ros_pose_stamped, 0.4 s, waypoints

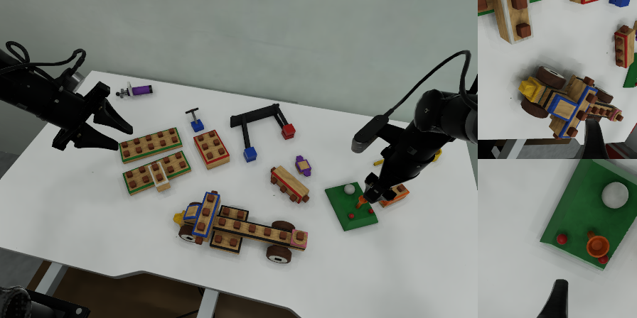R 369 -239 134, 3 6 -100, 81 -59 -1, 79. L 312 263 226, 19 -62 -76, 47 -63 62, 38. Camera 21 -22 643, 56 12 -82, 21 -98 0
right_pose: {position: {x: 0.3691, y: -0.2393, z: 0.1339}, orientation: {x: -0.890, y: -0.455, z: -0.027, w: 0.020}}
right_gripper: {position: 0.0786}
left_pose: {position: {x: 0.3120, y: 0.2630, z: 0.2259}, orientation: {x: 0.902, y: 0.260, z: 0.007, w: 0.344}}
left_gripper: {position: 0.0375}

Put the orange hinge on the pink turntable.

right_pose: {position: {x: 0.4063, y: -0.2888, z: 0.1043}, orientation: {x: -0.935, y: -0.355, z: -0.008, w: 0.006}}
right_gripper: {position: 0.0789}
left_pose: {position: {x: 0.3120, y: 0.2628, z: 0.2254}, orientation: {x: 0.902, y: 0.261, z: 0.007, w: 0.343}}
left_gripper: {position: 0.0369}
